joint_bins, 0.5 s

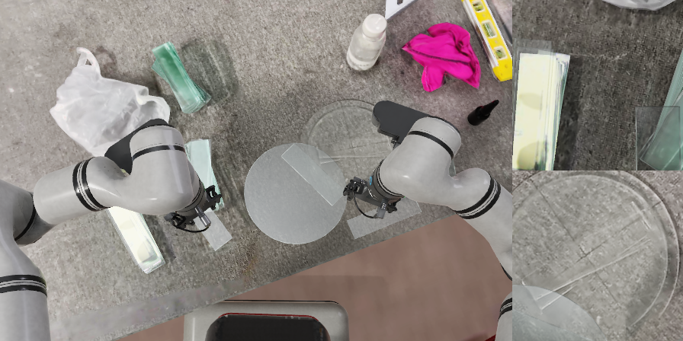R joints 48 92 -106 -98 -118 -112 257, 301 -182 42, 1 0 -100, -37 -93 0, 51. L joints -65 -89 117 101 103 108 -294, 273 116 80, -1 1 -100, 61 -79 -1, 38. Camera 157 -1 880, 23 2 -97, 1 -100 -2

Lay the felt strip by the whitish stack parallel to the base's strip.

116 117 127 116 136 131 174 216 95 102 132 92 134 123 114 109
